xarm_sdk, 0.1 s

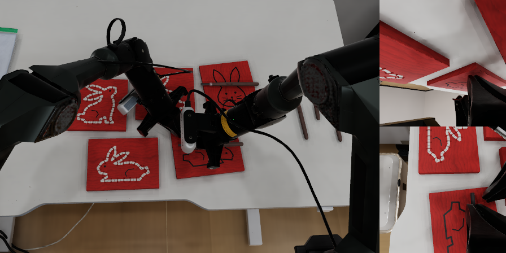R 275 -93 50, 0 49 -87, 100 1 0, 7. L 314 -62 26, -44 -47 -76, 74 -67 -1, 0. Camera 0 -5 851, 37 -10 -92, -4 -100 9
right.set_servo_cartesian([275.2, -92.5, 50.2, 179.8, -29.6, 90.4])
right.set_gripper_position(64)
left.set_servo_cartesian([313.6, -62.0, 25.7, -179.2, 40.3, 48.3])
left.set_gripper_position(0)

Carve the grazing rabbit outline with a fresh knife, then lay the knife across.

right.set_servo_cartesian([276.7, -91.4, 38.1, 179.8, -30.1, 90.2])
right.set_gripper_position(0)
left.set_servo_cartesian([313.6, -61.1, 21.8, -179.2, 39.4, 48.6])
